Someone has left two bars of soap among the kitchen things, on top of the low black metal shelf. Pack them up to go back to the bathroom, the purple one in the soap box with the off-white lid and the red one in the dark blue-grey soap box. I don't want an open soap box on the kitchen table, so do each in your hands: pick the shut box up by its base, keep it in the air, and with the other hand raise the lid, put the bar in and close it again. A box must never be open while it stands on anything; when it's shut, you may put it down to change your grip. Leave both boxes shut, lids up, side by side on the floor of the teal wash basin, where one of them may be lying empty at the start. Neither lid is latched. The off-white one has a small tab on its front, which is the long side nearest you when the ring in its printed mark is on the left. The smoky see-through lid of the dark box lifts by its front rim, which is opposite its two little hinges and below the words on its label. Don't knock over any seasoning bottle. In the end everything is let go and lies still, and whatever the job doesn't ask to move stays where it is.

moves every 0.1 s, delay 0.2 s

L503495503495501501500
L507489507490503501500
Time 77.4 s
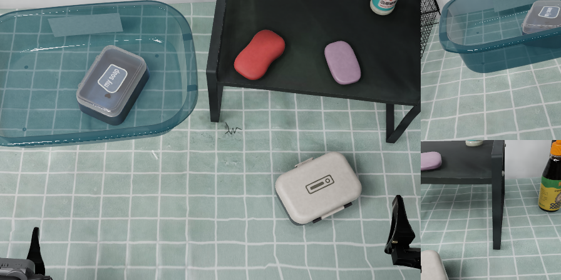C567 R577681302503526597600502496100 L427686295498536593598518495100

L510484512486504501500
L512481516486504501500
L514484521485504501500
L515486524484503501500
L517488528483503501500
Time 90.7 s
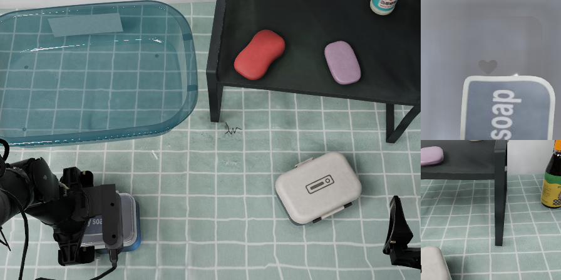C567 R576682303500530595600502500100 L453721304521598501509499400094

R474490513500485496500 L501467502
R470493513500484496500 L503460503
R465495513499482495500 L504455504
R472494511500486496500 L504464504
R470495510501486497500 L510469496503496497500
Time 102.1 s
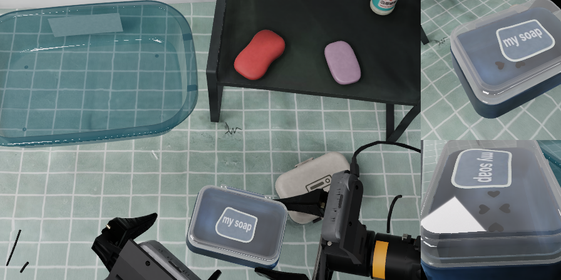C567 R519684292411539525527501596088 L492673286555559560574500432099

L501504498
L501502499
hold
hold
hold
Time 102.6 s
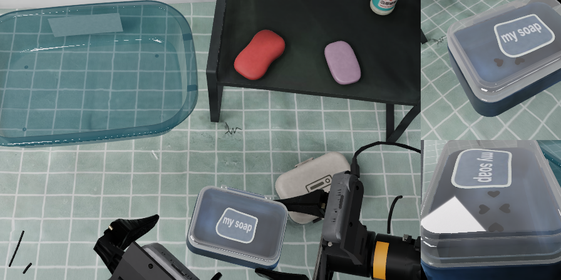C567 R519684292411539525527502596088 L492675286555559559573502431099

hold
L509509507
L518518514501499500500
L517516518
L511508519
L505498514
L503493510
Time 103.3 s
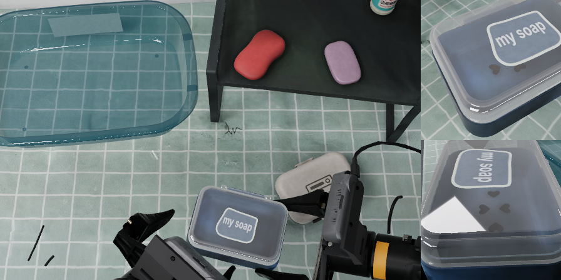C567 R519684292411539525527502596088 L497681290554560559572503431099

L503484508
L503478507
L503471510
L503467513
L504464519
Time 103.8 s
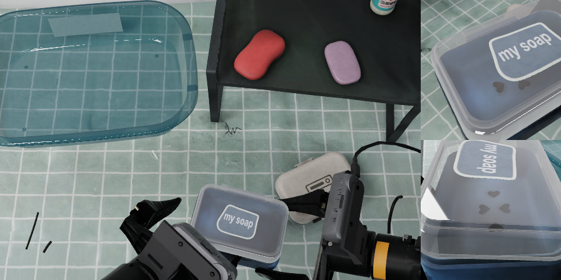C567 R519684292411539525528502596088 L499678293554560558571504430099

L504465522
L505469527
L507473530
L510480531
L512485531
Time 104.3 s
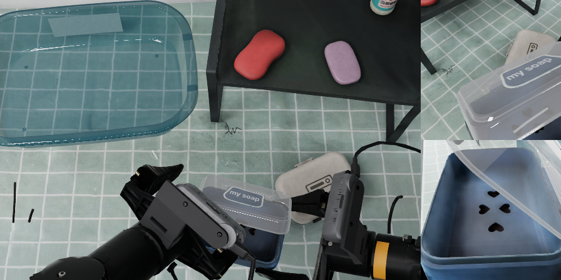C567 R519684292411539525528502596088 L500665303553560560573504432099

L511490529
L511493526
L509495523
L509495521500500497500
L500492500501500497500
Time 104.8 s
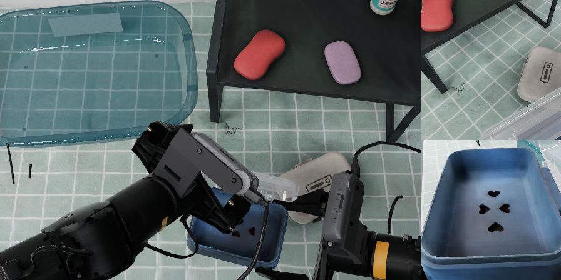C567 R519684292411539525528502596088 L504664314552562559572505431099

L492489480501500497500
L491489480501500497500
L482477482500499498500
L474465484499499500500
L483459501498497501500
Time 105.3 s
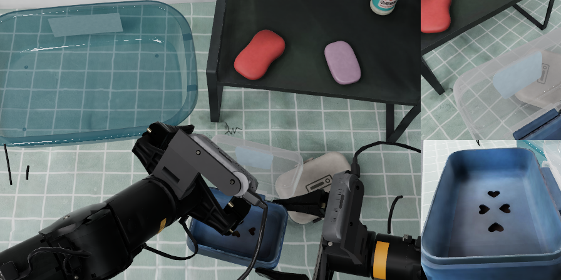C567 R519684292411539525528502596088 L502662311553560559572504431099

L496457519496495501500
L508468533495494502500
L513483538494495504500
L513494532494496504500
L513502531494497504500
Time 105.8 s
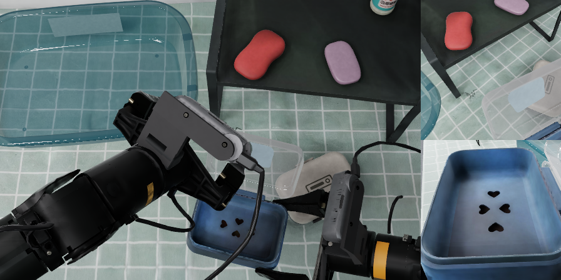C567 R519684292411539525528502596088 L501649317549563560576504435099

L514505533494497504500
L515507534494497504500
L515510534493498504500
L514513533492499504500
L514514533492499504500
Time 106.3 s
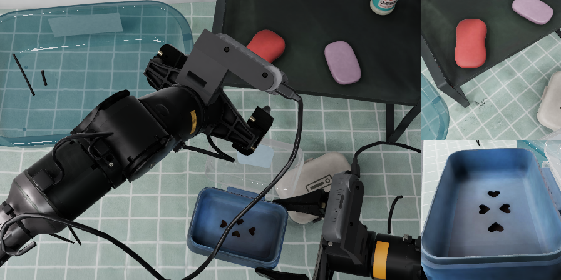C567 R519684292411539525528502596088 L508652333540572556579504438099

L513517532493500504500
L512516529493500503500
L509514525494500502500
L506509518495500501500
L505506514496501500500
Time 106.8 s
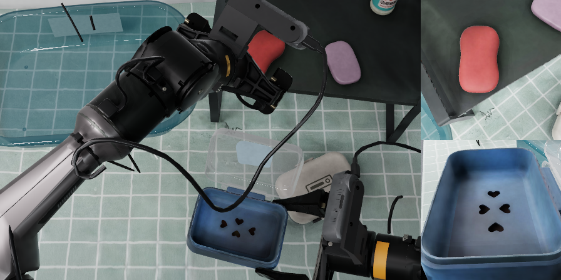C567 R519684292411539525528502596088 L513661346535580549579504438099

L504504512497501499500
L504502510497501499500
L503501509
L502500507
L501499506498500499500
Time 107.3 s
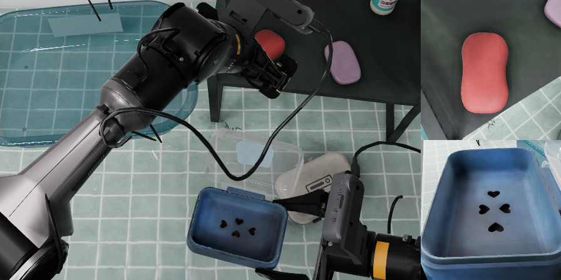C567 R519684292411539525528502596088 L515667352533583545578502438099

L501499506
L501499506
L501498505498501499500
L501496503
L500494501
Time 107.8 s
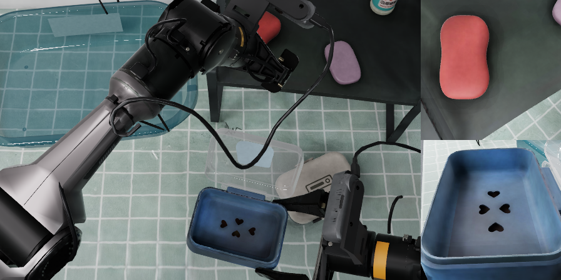C567 R519684292411539525528502596088 L516669355533584544579502438099

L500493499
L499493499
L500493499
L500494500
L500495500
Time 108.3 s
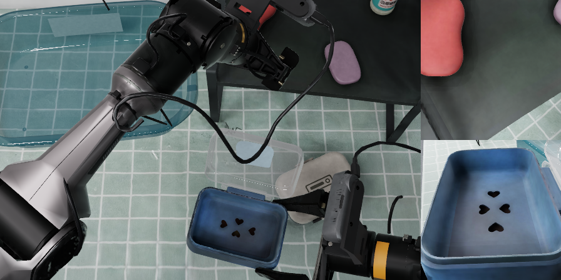C567 R519684292411539525528502596088 L516669355533584542578501438099

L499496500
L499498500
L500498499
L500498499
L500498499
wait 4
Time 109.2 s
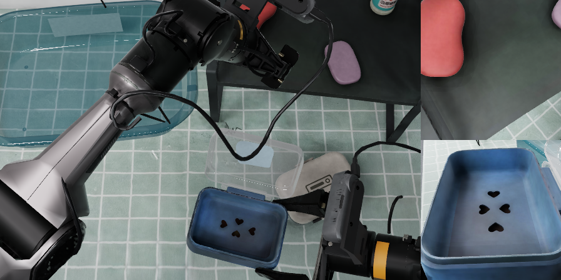C567 R519684292411539525528502596088 L516668355534584542578500438099

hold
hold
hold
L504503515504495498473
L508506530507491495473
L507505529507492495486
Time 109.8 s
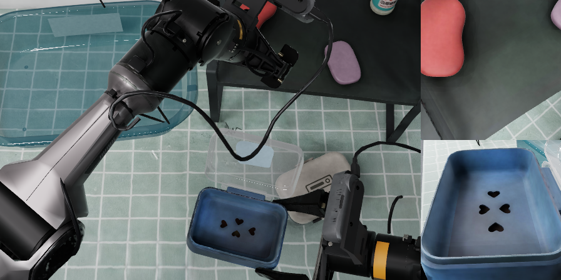C567 R519684292411539525528502596088 L516668355534584542578500438093

L508508532507492495500
L508508532507491496500
L508506534508491496500
L505505525506493497500
L504504521505495497500
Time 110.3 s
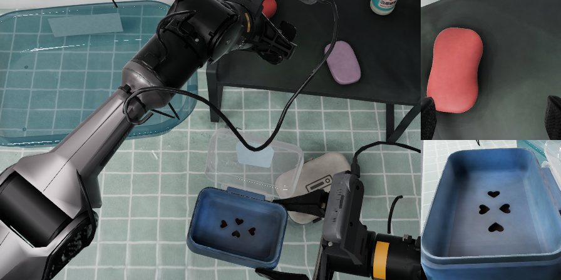C567 R519684292411539525528502596088 L518670365534578553584500446073

L504504519505495497500
L504503520505495497500
L504504518505495498500
L504504516504496498500
L503503515504496498500
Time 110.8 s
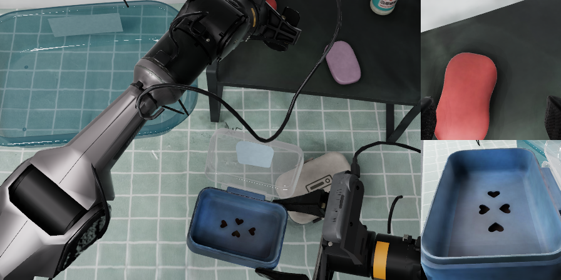C567 R519684292411539525528502596088 L520671373532573560588500453073

L503503515503497498500
L504503514503497498500
L503503512503497499500
L501503509502498499500
L501503507
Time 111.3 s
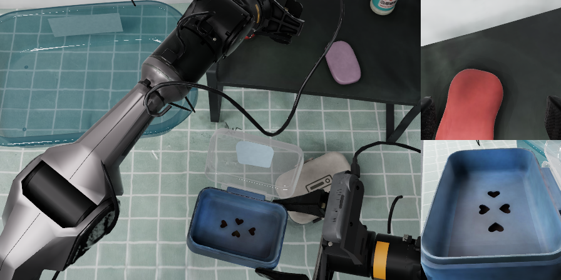C567 R519684292411539525528502596088 L521672376531571563590500456073

L501502505
L501502505
L501503505
L500503504
L500501503
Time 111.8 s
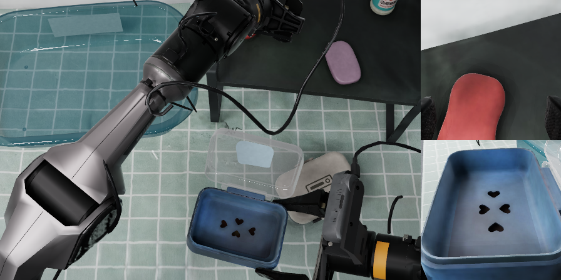C567 R519684292411539525528502596088 L521672377531570564590500456073

L500500502
hold
hold
hold
L503509508
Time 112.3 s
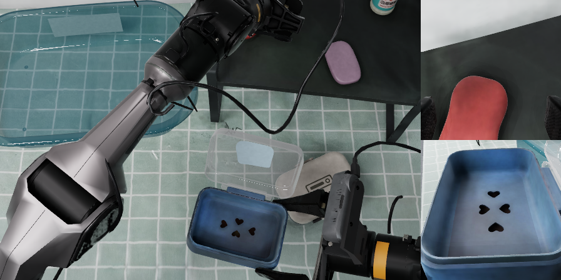C567 R519684292411539525528502596088 L521673378531570564590500457073

L506518516500499500500
L506523515
L504525510
L502517503
L501507501
L504500496500502500500
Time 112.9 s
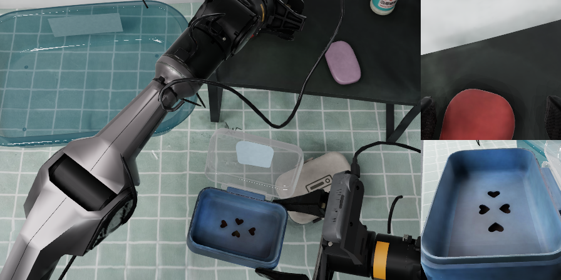C567 R519684292411539525528502596088 L523680383530570565591500458073

L507501491500505501500
L510502486499507501500
L511501483498509501500
L514500479497510501500
L516500477497510501500
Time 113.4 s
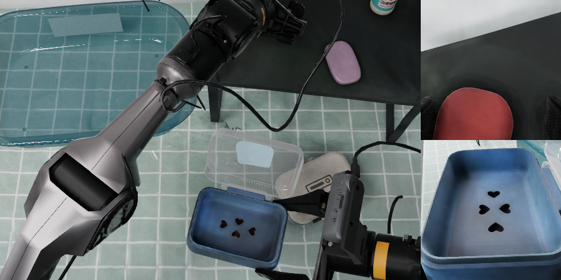C567 R519684292411539525528502596088 L524681382532570564588502453073

L513500481498507500500
L506500483497506501500
L500500485495505501500
L496501486495505502500
L494502486494504502500
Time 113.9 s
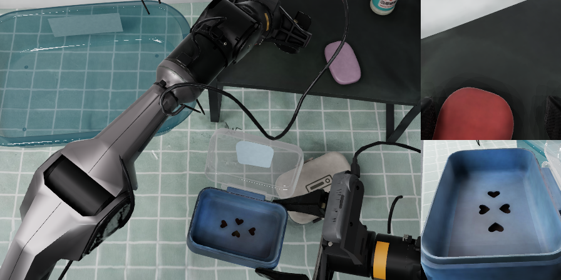C567 R519684292411539525528502596088 L527681378537571559584502446073

L492502487494503503500
L491502488494503503500
L491502487494503503500
L493500489496503502500
L496499491497502501500
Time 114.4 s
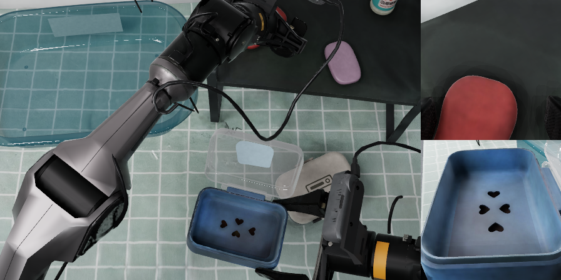C567 R519684292411539525528502596088 L525682375538575554582501442073

L498498493
L499498494
L499498494
L499497494
L500497495
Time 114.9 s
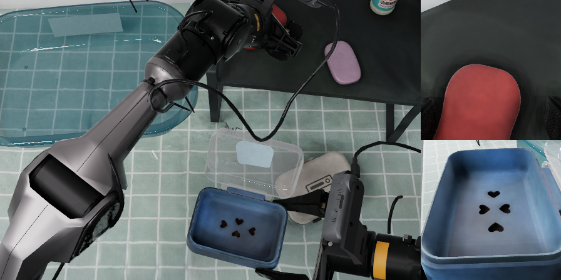C567 R519684292411539525528502596088 L524682374538576553581501441073

L500498496
L500500498
hold
hold
hold
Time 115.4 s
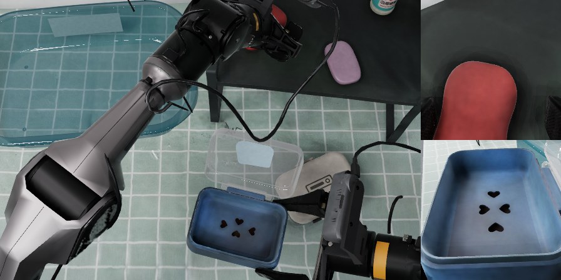C567 R519684292411539525528502596088 L524681373538576552581500441073

L500501499500500500460
L500501499500500500460
L500501500500500500460
L501500501500500500460
L501500501500500500460
L500500501500500500460
